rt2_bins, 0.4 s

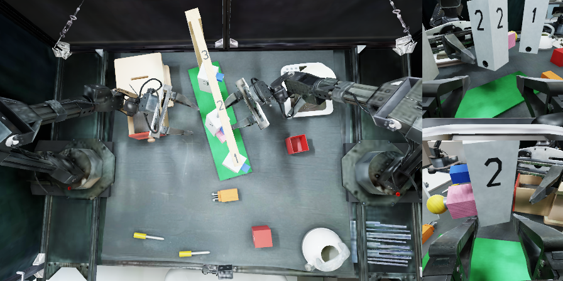R 143 6 137, -47 88 -11, 88 47 -2, 45. L 145 95 138, -23 -96 -18, -97 24 -1, 64. Camera 3 2 851, 11 5 -99, 1 -100 -5

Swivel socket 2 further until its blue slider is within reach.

0 130 131 128 128 130 188 121 129 128 128 128 128 129 2
